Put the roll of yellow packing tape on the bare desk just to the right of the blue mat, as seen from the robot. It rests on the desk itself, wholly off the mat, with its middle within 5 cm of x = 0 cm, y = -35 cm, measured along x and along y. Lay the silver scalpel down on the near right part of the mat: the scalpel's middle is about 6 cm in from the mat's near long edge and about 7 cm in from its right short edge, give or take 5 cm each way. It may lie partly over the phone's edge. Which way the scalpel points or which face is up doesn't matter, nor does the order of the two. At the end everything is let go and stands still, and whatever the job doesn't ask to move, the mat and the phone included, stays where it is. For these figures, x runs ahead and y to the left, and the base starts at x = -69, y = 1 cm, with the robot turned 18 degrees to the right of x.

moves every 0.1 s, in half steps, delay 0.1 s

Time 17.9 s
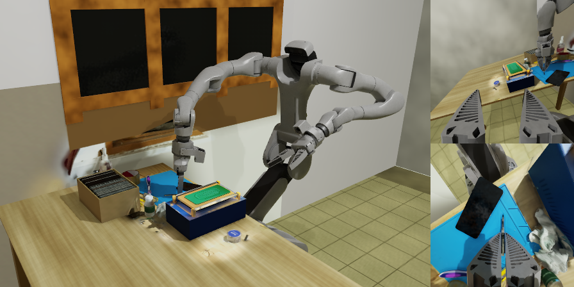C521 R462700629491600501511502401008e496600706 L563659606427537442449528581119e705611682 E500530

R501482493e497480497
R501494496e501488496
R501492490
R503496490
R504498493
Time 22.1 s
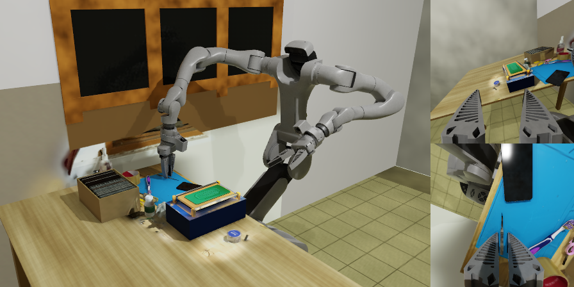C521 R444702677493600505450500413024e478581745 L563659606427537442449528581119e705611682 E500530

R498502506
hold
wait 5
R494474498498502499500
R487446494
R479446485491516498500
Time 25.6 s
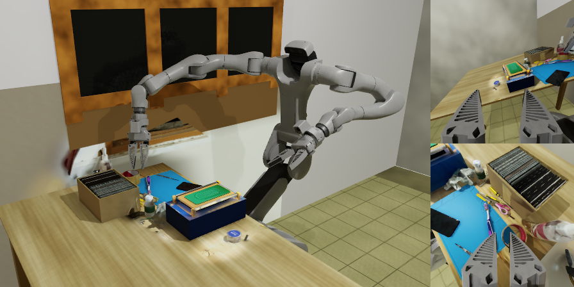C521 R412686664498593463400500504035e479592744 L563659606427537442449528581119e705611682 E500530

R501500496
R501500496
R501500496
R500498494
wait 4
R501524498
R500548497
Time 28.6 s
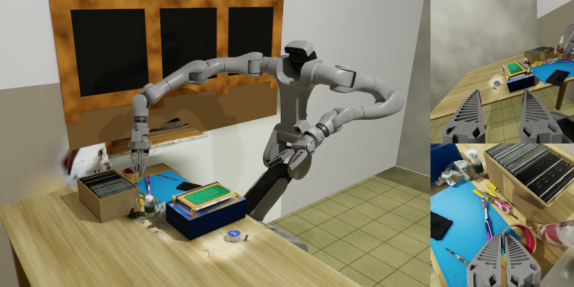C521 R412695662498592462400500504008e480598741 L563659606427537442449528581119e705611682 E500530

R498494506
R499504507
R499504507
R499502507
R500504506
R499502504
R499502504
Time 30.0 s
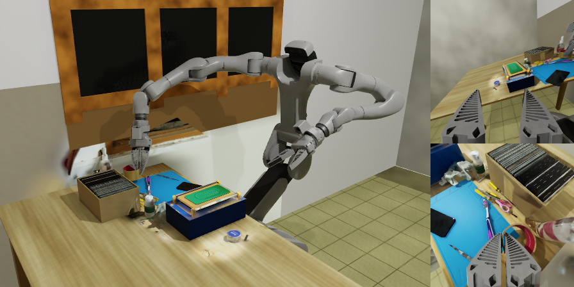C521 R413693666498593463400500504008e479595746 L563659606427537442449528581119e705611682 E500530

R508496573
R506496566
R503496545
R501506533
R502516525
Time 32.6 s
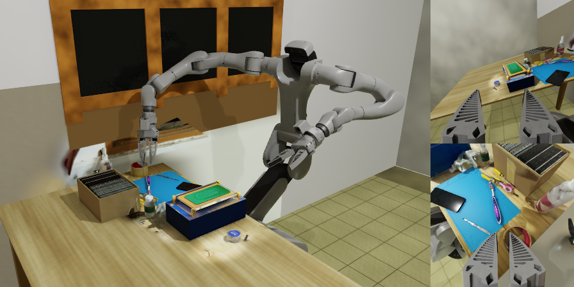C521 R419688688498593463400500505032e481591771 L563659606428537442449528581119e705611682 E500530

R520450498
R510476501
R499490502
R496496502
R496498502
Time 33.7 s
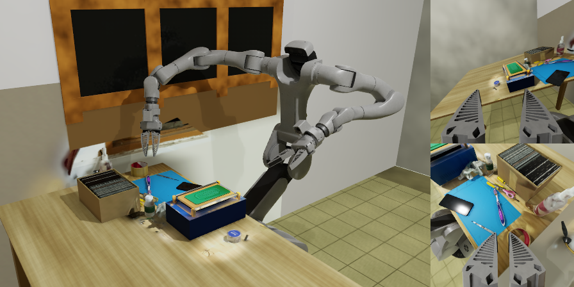C521 R422680687498593462400500505032e482587775 L563659606428537442449528581119e705611682 E500530

hold
hold
hold
hold
hold
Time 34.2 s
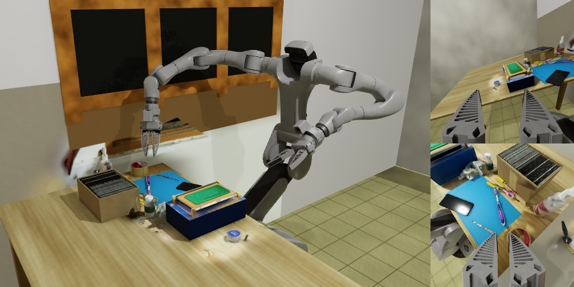C521 R422680687498593462400500505032e482587775 L563659606428537442449528581119e705611682 E500530

hold
hold
hold
hold
hold
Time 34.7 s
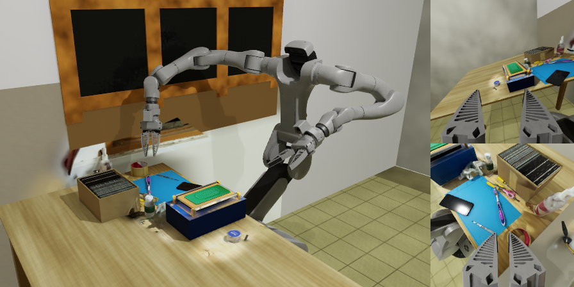C521 R422680687498593462400500505032e482587775 L563659606428537442449528581119e705611682 E500530

done
